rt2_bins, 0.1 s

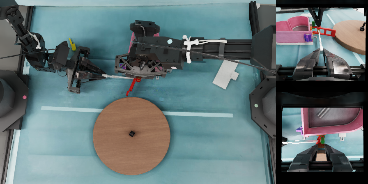R 87 7 67, 4 1 -100, -5 -100 -1, 17. L 92 128 37, -15 -98 -15, -99 15 -2, 7. Camera -184 37 815, 27 -3 -96, 2 -100 4

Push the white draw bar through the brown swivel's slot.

0 128 128 128 128 128 128 255 128 127 127 128 127 129 255
